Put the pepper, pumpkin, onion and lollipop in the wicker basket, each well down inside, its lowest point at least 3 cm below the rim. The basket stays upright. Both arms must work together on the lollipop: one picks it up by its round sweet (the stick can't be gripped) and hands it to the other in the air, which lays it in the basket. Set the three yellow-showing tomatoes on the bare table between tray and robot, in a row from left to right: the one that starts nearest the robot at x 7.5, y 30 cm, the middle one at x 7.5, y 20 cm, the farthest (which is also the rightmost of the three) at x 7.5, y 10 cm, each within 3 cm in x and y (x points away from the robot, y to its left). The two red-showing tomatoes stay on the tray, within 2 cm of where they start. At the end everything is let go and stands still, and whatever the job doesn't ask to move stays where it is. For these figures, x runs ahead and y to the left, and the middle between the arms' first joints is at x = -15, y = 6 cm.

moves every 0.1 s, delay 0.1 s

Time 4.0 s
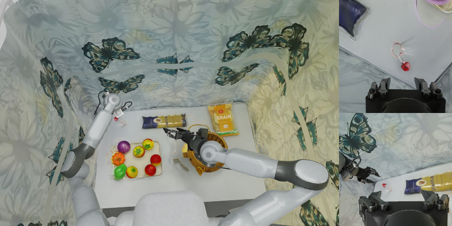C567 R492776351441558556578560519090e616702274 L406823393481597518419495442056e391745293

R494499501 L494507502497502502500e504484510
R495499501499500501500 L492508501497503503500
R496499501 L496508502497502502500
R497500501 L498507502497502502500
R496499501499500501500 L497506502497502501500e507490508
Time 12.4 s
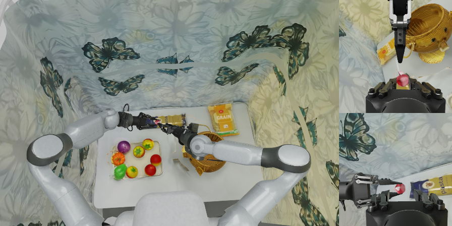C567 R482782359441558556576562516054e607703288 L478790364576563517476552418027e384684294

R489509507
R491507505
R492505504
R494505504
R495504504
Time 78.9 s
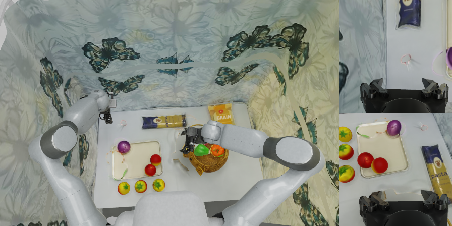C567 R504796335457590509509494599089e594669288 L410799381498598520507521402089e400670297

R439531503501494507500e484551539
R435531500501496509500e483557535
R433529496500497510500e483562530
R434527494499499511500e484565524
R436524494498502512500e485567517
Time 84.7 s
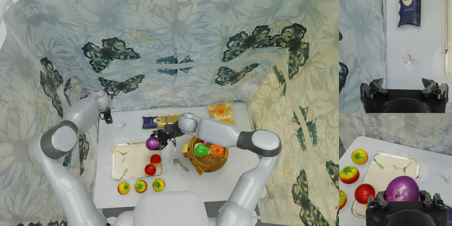C567 R467803336438577487468490594066e589711304 L410799381498598520507521402089e400670297

R536490502503490496490
R536490503503490495490
R537490502503489495490
R536490502504490496490
R536492502503490496490
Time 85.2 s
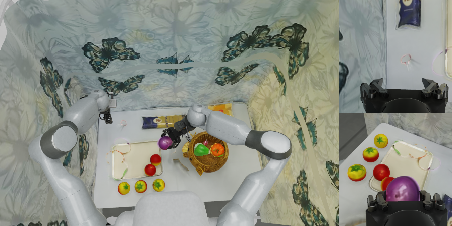C567 R486799335448583479448490585066e594704300 L410799381498598520507521402089e400670297

R537492500503489496490
R536493501503490496490
R536493500503490496490
R537494501503490496490
R536494501503490496490
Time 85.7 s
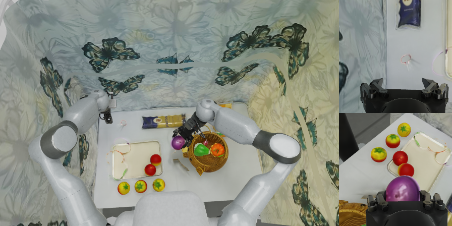C567 R504796333460587473431490572066e599699296 L410799381498598520507521402089e400670297

R536495500503490496490
R537496500503489496490
R537497500503489496490e504485492
R537498500503490496490e503482493
R538497500503490495490
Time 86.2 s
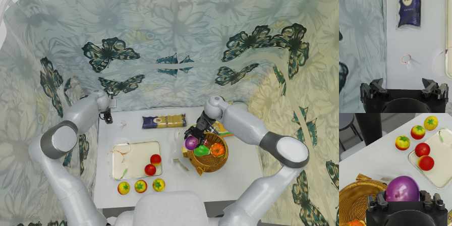C567 R522794332472591470417493555066e602695292 L410799381498598520507521402089e400670297

R537497499502490495490
R536499498502489496490
R536501498503489496490e505488490
R533508495503491496490e504488491
R530514493502491496490
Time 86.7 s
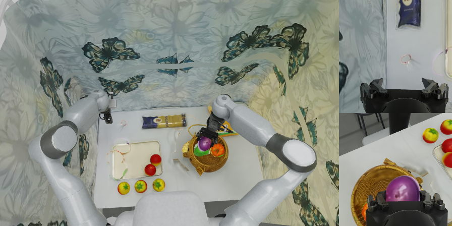C567 R539794331484594470408497538066e605691288 L410799381498598520506521402089e400670297

R518525489501494498490
R507532488
R503534484499499499490e498506504
R501534485e496506506
R499535486
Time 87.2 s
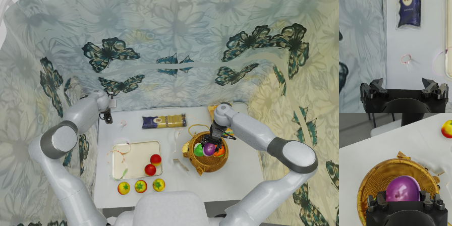C567 R547808326491595472405500530066e606693287 L410799381498598520506521402089e400670297

R498535486
R498535485
R497535485
R497535485
R498526488
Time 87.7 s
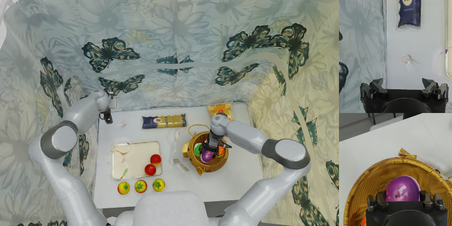C567 R545825321491596472405500530066e605699290 L410799381498598520506521402089e400670297

R499518492
R500509497500499500524
R500504499500499500524
R500501500500500500520
R500500500499500500506
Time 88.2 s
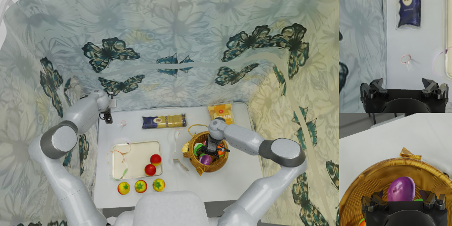C567 R545832318492595471404500529085e604702292 L410799381498598520506521402089e400670297

hold
hold
hold
R501489502
R502477506
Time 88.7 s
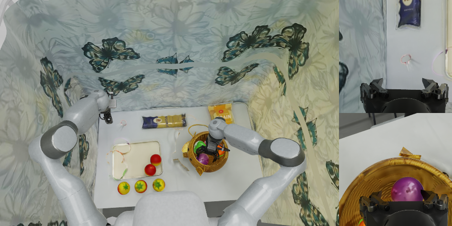C567 R545832319491595471404500529088e603702292 L410799381498598520506521402089e400670297

R503459515
R504447519
R503442523
R504442523
R505442523
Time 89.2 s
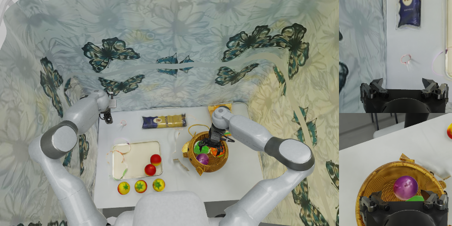C567 R547809324492595468404502529088e605693288 L410799381498598520507521402089e400670297

R505442524
R502465516
R500488509e498490498
Re498494499
hold
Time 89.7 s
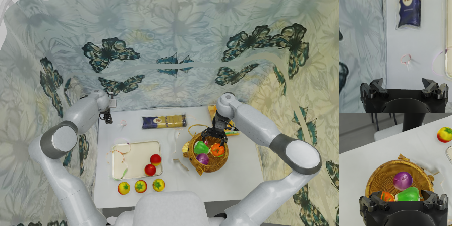C567 R549791331491595470404501529088e605685286 L410799381498598520507521402089e400670297

hold
hold
hold
hold
hold
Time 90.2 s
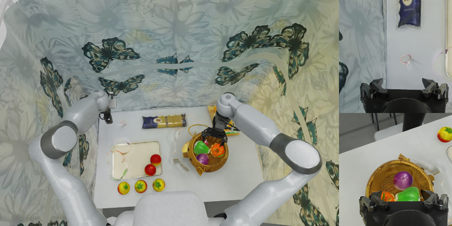C567 R549791331492595470404501529088e605684286 L410799381498598520506521402089e400670297

hold
hold
hold
hold
hold
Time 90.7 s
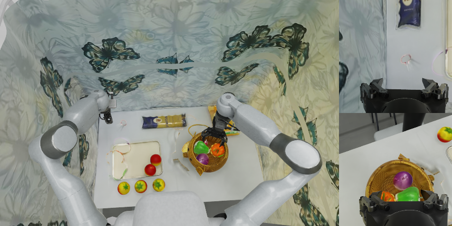C567 R549791331492595470404501529088e605684286 L410799381498598520506521402089e400670297

hold
hold
hold
hold
hold
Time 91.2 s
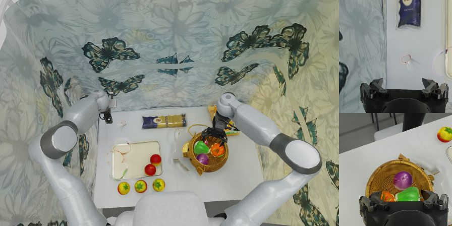C567 R549791331492595470404501529088e605684286 L410799381498598520506521402089e400670297

done
